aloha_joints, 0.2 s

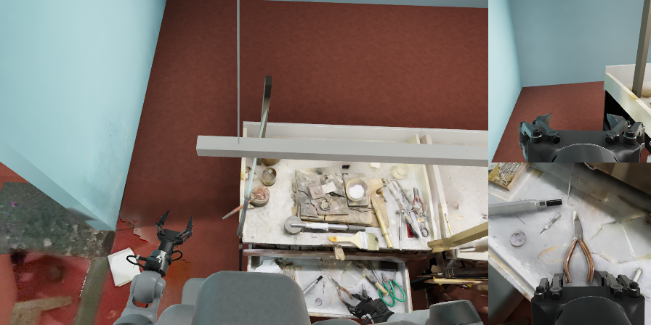R joints -15 11 -106 78 62 29 -4, 178 -484 -194, 35 30 -89, 64 -77 0, 48. L joints 98 -73 -34 -129 -12 18 2, 417 210 142, 95 -16 -28, -17 -98 -1, 89. Camera 41 -25 1294, 46 0 -89, 3 -100 1
[1.703, -1.274, -0.594, -2.252, -0.206, 0.320, 0.042, 1.00, -0.264, 0.190, -1.854, 1.370, 1.083, 0.502, -0.071, 0.54]

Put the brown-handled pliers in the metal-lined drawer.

[1.703, -1.274, -0.594, -2.252, -0.206, 0.320, 0.042, 1.00, -0.263, 0.189, -1.854, 1.371, 1.082, 0.494, -0.075, 0.67]
